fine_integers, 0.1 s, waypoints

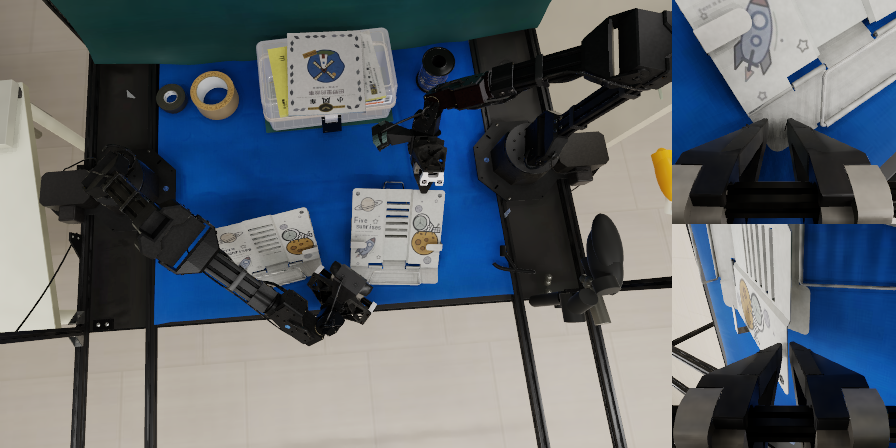R -72 -210 102, -60 4 -80, 80 -8 -60, 4. L -248 -49 16, 55 -47 -69, -64 -77 2, 12. Camera -318 -2 941, 21 -1 -98, -8 -100 0
-7160,-21042,10187,-19322,-17575,5977,389,-24819,-4879,1597,24996,-8890,10568,1248

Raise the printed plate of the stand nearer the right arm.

-9380,-20759,13437,-20184,-18597,4429,0,-24763,-4579,793,25235,-8943,10404,1157
